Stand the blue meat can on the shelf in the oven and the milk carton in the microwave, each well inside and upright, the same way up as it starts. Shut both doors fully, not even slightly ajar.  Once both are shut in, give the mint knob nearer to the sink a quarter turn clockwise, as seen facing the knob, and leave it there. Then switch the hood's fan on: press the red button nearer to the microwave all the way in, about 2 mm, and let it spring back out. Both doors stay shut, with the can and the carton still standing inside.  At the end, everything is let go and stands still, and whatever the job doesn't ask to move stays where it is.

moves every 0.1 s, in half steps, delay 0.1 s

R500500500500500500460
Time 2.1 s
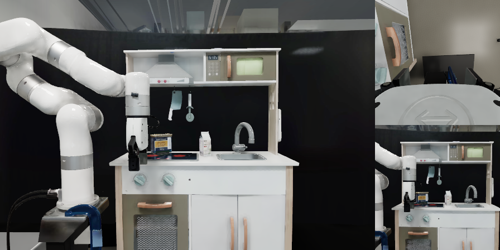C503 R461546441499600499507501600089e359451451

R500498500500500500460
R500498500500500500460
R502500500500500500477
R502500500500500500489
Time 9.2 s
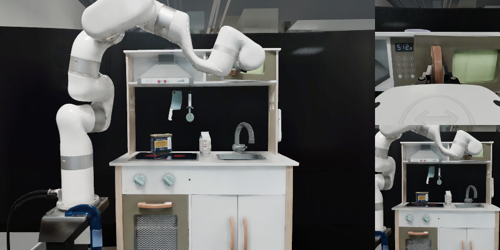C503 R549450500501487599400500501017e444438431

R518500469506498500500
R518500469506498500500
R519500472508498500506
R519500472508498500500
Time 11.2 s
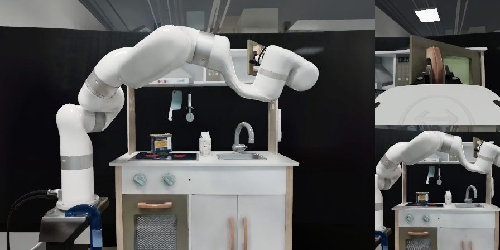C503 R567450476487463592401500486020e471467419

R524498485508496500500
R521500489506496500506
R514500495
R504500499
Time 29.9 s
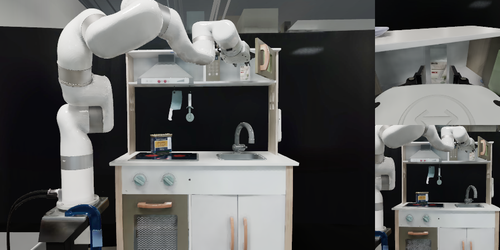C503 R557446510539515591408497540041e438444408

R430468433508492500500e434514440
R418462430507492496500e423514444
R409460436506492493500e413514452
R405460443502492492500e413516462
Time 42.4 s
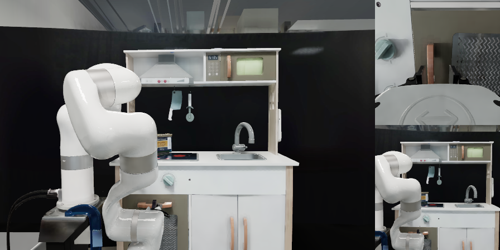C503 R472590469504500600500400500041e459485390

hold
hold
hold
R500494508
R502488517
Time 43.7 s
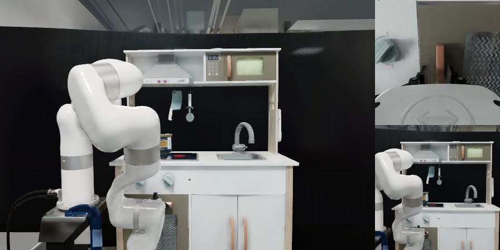C503 R472586477504500600500400500033e460481392

R500500500500500500495
R500498500500500500495
R500500500500500500495
R500500500500500500495
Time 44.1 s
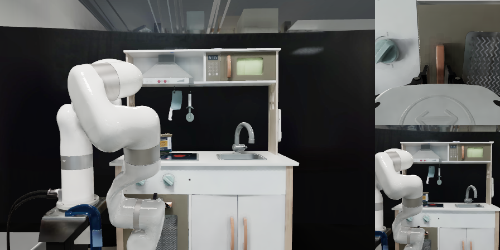C503 R472586477504500600500400500026e460481393

R500500500500500500495
R500500500500500500495
R500500500500500500495
R500500500500500500495
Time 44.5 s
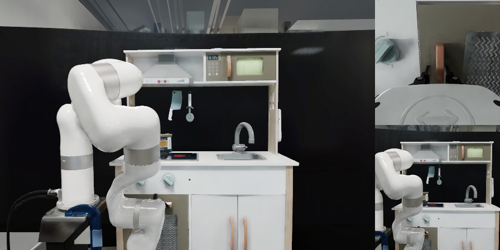C503 R472586477504500600500400500021e460481392

R500498500500500500495
R500498500500500500495
R500498500500500500507
hold
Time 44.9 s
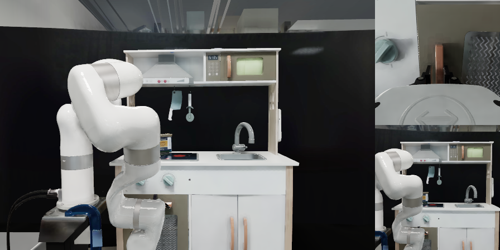C503 R472586476504501600500400501018e460481392

hold
hold
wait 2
R500504500500500500514
R500508500
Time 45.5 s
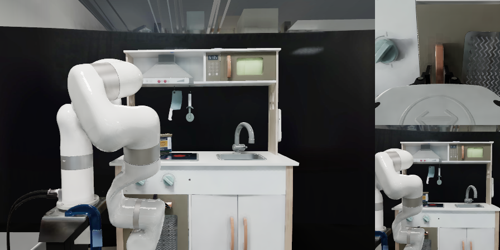C503 R472585476504500600500400500023e460481392

R500508500500500500492
R500508498500500500492
R500506498498500500492
R500506498498500500492
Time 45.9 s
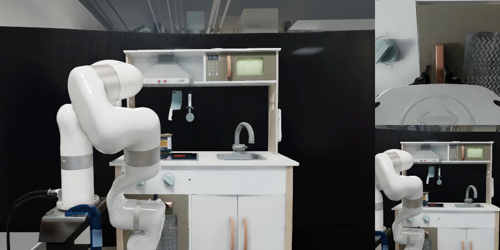C503 R472586477504499600500400499020e460481392

R499504498500500500495
R499504498500500502492
R500504500500500502493
R500502500500500500494
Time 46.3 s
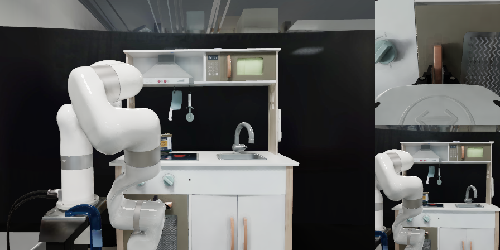C503 R472587476504500600500400500012e460482392

hold
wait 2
R499500496500500500506
R498500493
R496500484
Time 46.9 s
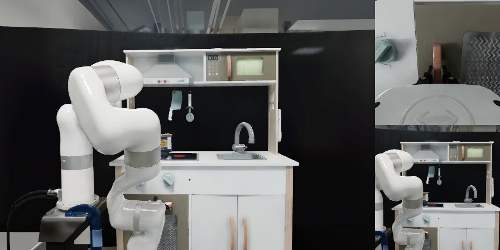C503 R472587476504500600500400500012e460482392

R493500480
R490500475500498500500
R489500477
R487500476
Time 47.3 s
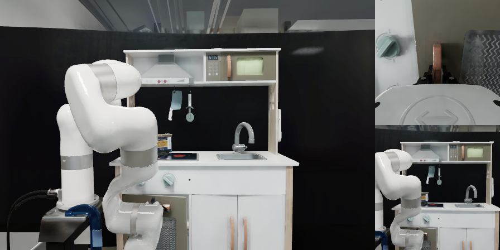C503 R471587472503500600500400500012e459481391

R489500479
R486500480500498500500
R485500478
R485500478
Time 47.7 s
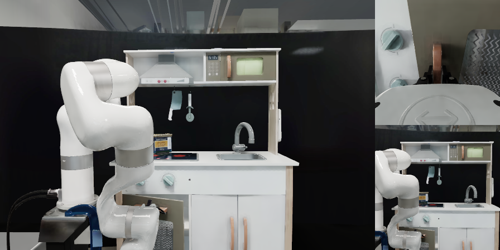C503 R468587467502500600499400500012e458481390

R486500482500498502500
R484500482
R483500479
R481500479
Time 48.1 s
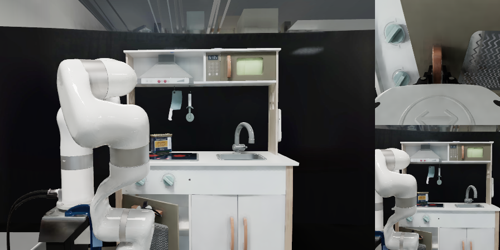C503 R465587462501500600500400500013e456480389

R483500484500498500500
R483500485
R482500483
R478500482
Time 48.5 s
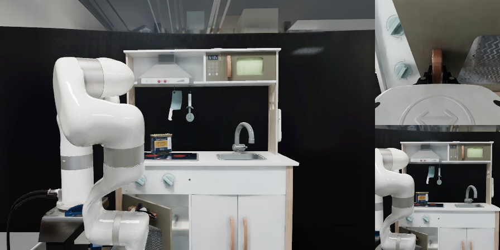C503 R460587458500500600500400500013e455480388

R481500485500498500500
R481500487
R479500486
R475500485
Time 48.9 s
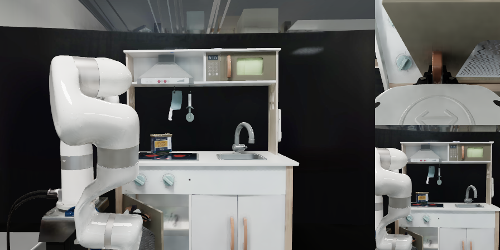C503 R456587456499500600500400500013e454480387

R478500488498498500500
R478500490
R476500490
R474500489
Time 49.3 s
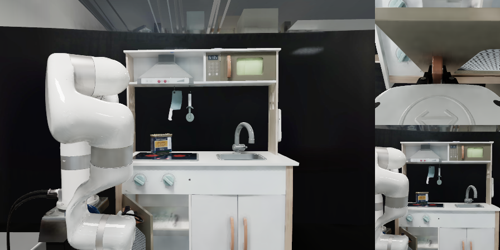C503 R451587453498501600499400501012e452480386

R477500492501498502500
R489500495
hold
R499500498498500500540
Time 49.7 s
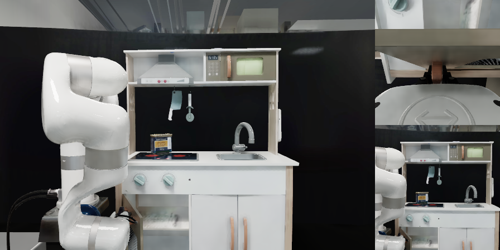C503 R448587452497500600500400500013e451480386

R499500496498500500540
R499502485500500500540
R500504475500500500540
R502506474498500500534
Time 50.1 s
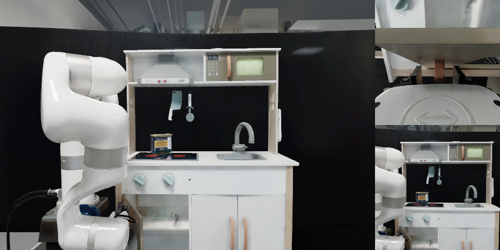C503 R448586449497499600500400499067e451480386

R502504476498500500521
R502502476498500500507
R502504476
R502504484
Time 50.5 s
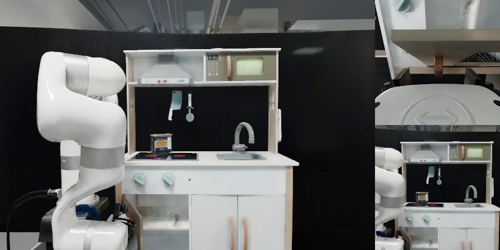C503 R448586445496499600500400499088e450480385

R500498482
R499490477
R503488472
R503494480
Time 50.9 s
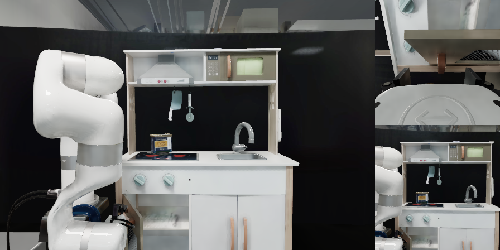C503 R448584442496499600500400499088e449479385

R500494482
R499488477
R503488472
R503494480
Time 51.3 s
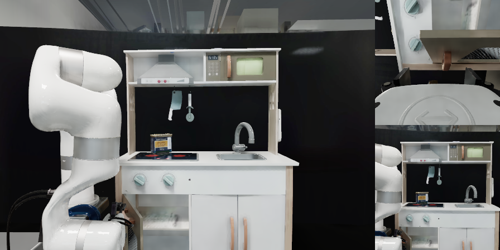C503 R448582438496499600500400499088e448477385

R502500492
hold
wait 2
R499498498e503494505
R495484495495498495500e512476519
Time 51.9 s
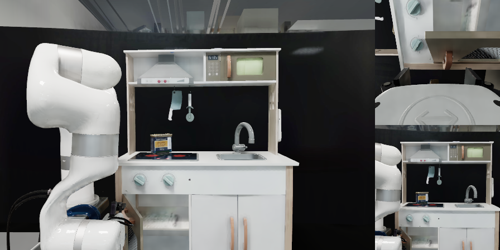C503 R448581436496500600500400500088e448475386

R494466492488494489500e520448542
R498448493485492486500e525426566
R502432499483492479500e520412583
R511422507483492469500e508404601
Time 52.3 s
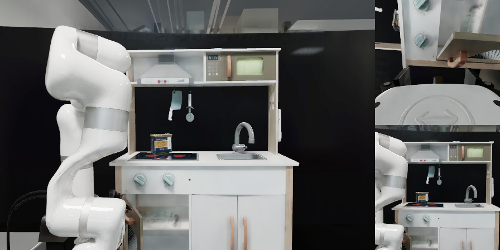C503 R448571435492511599487401509088e451462399

R517414521485492461500e489402609
R522410536486494455500e466404611
R524408551492496449500e443412605
R523412564499496444500e426426591
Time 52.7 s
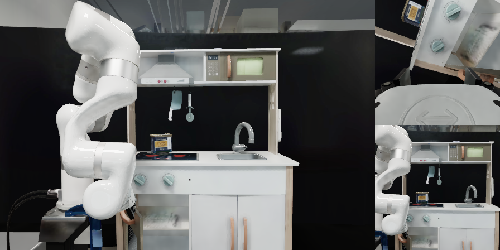C503 R452554440492521597458411516088e448445418

R518418570505496446500e417442570
R511424571511496449500e415456551
R505436563513498456500e422470532
R500452549512498468500e440482518
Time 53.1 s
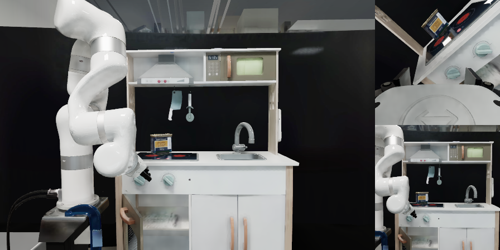C503 R456538454497519598426433510088e433433432

R499472531506498483500e463490509
R499490512501500494500e486496505
hold
hold
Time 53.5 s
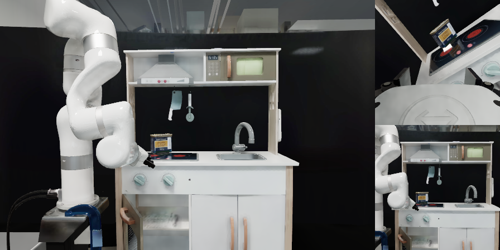C503 R456532460498515599419442507088e425431435

hold
hold
R507502506499498496500e503500503
R523506524497496487500e496498507
R541510551493494478500e483496510
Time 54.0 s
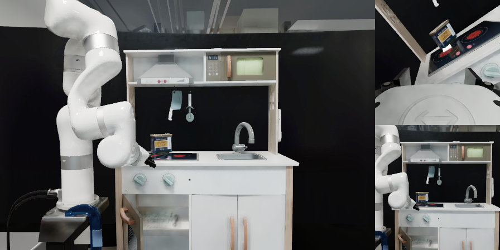C503 R459533462499516599416446508088e424431435

R553508579491492469500e470494513
R553502602493490463500e462494511
R542496620495488462500e458494504
R525492630495488462500e454496495
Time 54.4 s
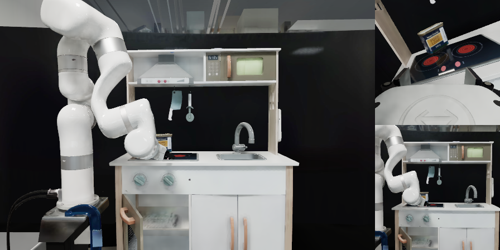C503 R470535479499522597406468506088e419430437

R509486628498490467500e452498486
R486484622499490471500e459502482
R472486606498490477500e465502477
R462490585498490483500e473504475
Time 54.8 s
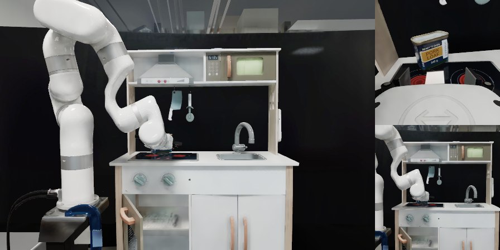C503 R472532505500525597400492502088e411430435

R466492564501494488500e483504477
R477494535500496494500e491502485
R488498514e495502495
R497498503
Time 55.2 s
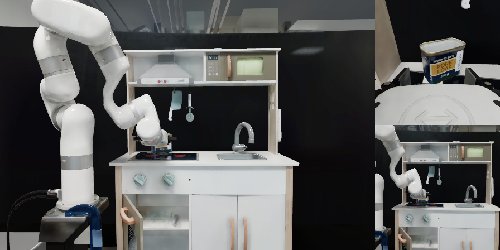C503 R467531516498526596400500498088e407430431

hold
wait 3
R499502512502508500500
R496504524502518500500
R489506528500518500500
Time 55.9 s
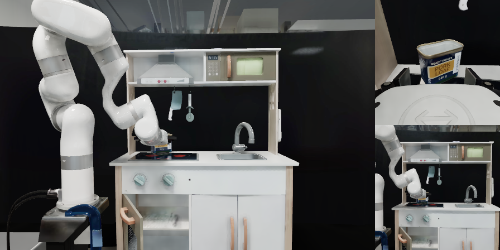C503 R468531518503526597400500503088e406430430

R489504520500512500500
R489504518500510500500
R493504521500514500500
R490504522500514500500
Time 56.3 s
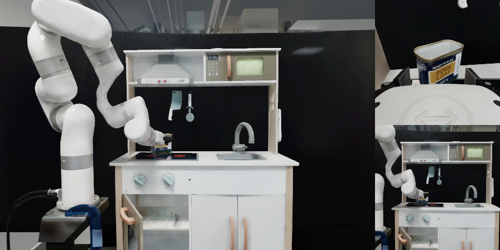C503 R467532522515526595401500516088e404431428

R491504520500512500500
R492502515500508500500
R497502514498508500500
R501502515500512500500
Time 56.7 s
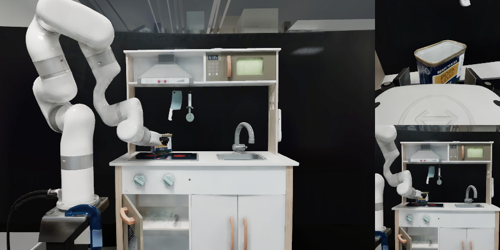C503 R466533526525526593403500526088e404431427

R498500516500512500500
R497502512500510500500
R497500512500508500500
R498504508500506502500
